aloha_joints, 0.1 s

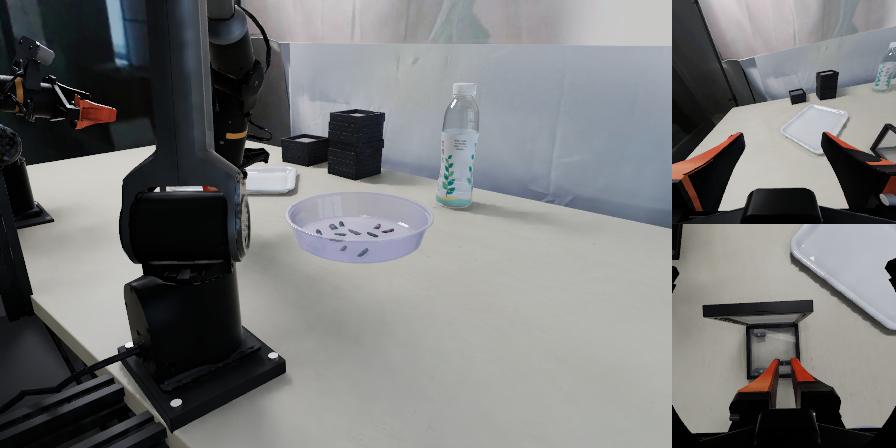R joints 52 106 -57 31 32 -65, 227 11 47, 2 38 -92, 100 -7 -1, 18. L joints -2 0 -1 3 16 6, 170 294 177, 98 3 -21, -1 -98 -17, 100. Camera -194 -637 289, 69 63 -36, 67 -74 0
[-0.029, 0.005, -0.013, 0.049, 0.274, 0.104, 1.00, 0.902, 1.847, -0.989, 0.538, 0.564, -1.128, 0.18]

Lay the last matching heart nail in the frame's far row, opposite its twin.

[-0.029, 0.005, -0.013, 0.049, 0.274, 0.104, 1.00, 0.950, 1.910, -1.040, 0.576, 0.527, -1.140, 0.14]
